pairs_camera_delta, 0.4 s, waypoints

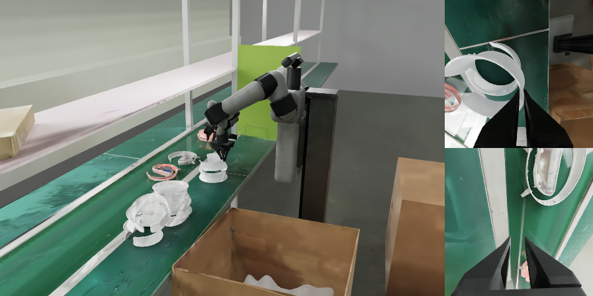R -69 -45 2273, -28 86 43, -90 -39 20, 26. L 6 54 1935, 6 94 34, 85 13 -51, 7. Camera 829, 0 -94 -34

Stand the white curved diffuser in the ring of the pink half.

R: position x=+0 y=+0 z=+0 grip=+1 | L: position x=-3 y=-29 z=-11 rotation rx=+0.0 ry=-0.4 rz=-0.2 grip=-5
